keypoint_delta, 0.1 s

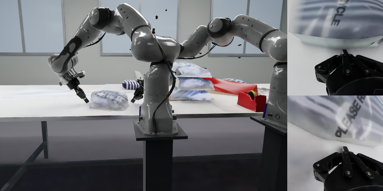R -70 305 1412, -61 78 15, -17 -31 93, 0. L -368 301 1380, 57 82 9, 16 0 -99, 0. Camera 323, 0 19 98, 100 0 0

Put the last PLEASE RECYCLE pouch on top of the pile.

R499499499500501501500500501 L498503501498500498498500498
